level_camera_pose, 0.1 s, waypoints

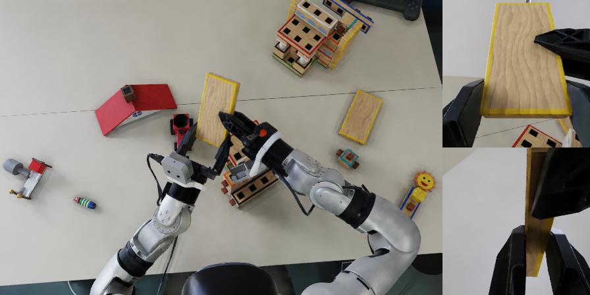R 10 697 291, -74 8 67, -54 -67 -51, 16. L -17 731 270, 42 -24 87, 84 -26 -48, 63. Camera 950, 0 95 31, 100 0 0
R503674323426508567446433449016 L496683317542476587584474452063

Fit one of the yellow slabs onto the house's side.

R503674323426507567447433449002 L495683317542476587584474452050
